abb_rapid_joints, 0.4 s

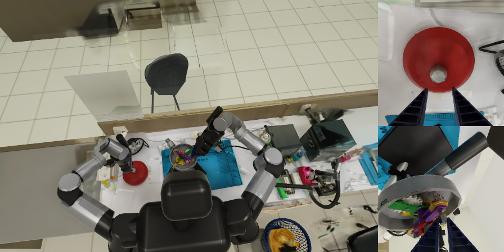R joints -74 -60 49 -88 -119 84 50, 353 -74 249, -25 52 -81, -96 0 30, 14. L joints -78 77 -80 -96 95 69 -39, 387 289 104, 0 0 -100, 100 1 0, 38. Camera -83 -35 1323, 50 -3 -86, -11 -99 -2
T_ROB_R: MoveAbsJ [-74.0,-60.5,48.8,-88.5,-119.3,84.0,49.9], vmax, fine, tool0;
T_ROB_R: g_MoveTo 13.5;
T_ROB_L: MoveAbsJ [-77.6,76.7,-80.1,-95.7,95.0,68.9,-38.9], vmax, fine, tool0;
T_ROB_L: g_MoveTo 37.7;

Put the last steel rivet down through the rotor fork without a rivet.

T_ROB_R: MoveAbsJ [-73.6,-60.2,49.1,-88.4,-119.0,83.7,49.4], vmax, fine, tool0;
T_ROB_R: g_MoveTo 0.0;
T_ROB_L: g_MoveTo 36.8;
